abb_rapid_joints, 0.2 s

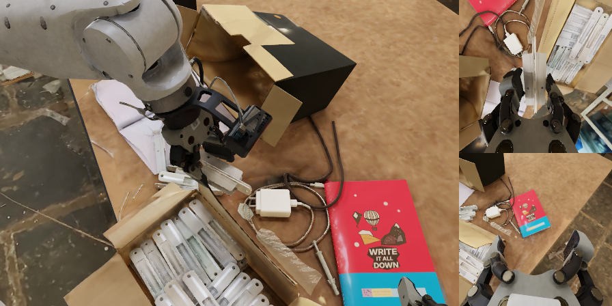R joints -78 -50 111 -126 -38 -4 78, 458 -338 260, 79 22 -57, 29 -96 2, 121. L joints -2 -58 -12 -95 5 -22 -74, 436 29 216, 9 -37 -93, -99 -14 -4, 43. Camera 196 -203 714, 46 37 -81, 63 -78 0
T_ROB_R: MoveAbsJ [-77.7,-50.4,110.6,-126.1,-37.5,-4.1,77.8], vmax, fine, tool0;
T_ROB_R: g_MoveTo 120.6;
T_ROB_L: MoveAbsJ [-1.6,-57.5,-12.0,-94.7,5.1,-21.8,-74.1], vmax, fine, tool0;
T_ROB_L: g_MoveTo 43.4;

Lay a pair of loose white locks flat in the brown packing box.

T_ROB_L: MoveAbsJ [-2.0,-60.4,-11.6,-97.3,5.4,-20.7,-74.3], vmax, fine, tool0;
T_ROB_L: g_MoveTo 0.0;
